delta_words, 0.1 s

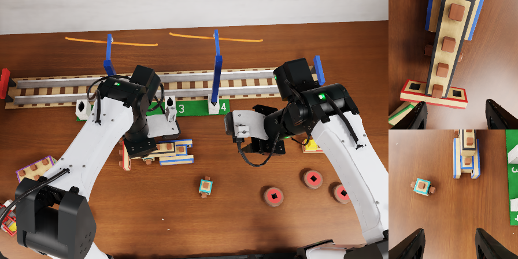R 108 687 249, -55 84 1, -7 -6 100, 44. L -135 768 266, -3 100 -4, 34 -3 -94, 50. Camera 899, 0 93 37, 100 0 0

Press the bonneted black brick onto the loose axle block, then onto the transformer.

R right 0 open 1 L left 17 up 27 away 4 tipaway 3 ccw 15 tipleft 1 open 1
